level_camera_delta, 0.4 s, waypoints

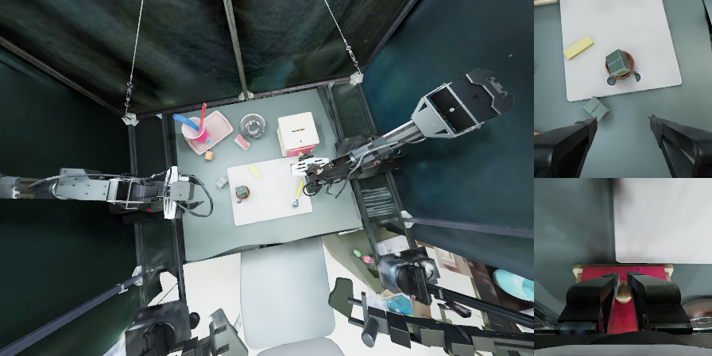R 162 663 197, -10 87 48, -98 0 -19, 7. L -232 530 33, 51 86 2, 3 0 -100, 53. Camera 715, 0 99 16, 100 0 0

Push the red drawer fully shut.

R495498519500499500499 L500500500500500500499
